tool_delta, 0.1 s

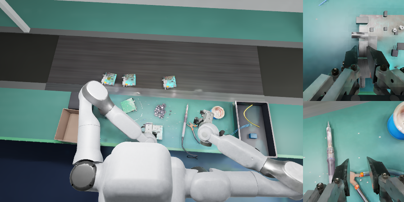R 302 1149 268, 10 89 45, 98 0 -21, 28. L -10 1222 193, 2 94 33, 100 0 -5, 15. Camera 1263, 0 95 32, 100 0 0

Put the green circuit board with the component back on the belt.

R500500500500500500501 L503500494500500500485
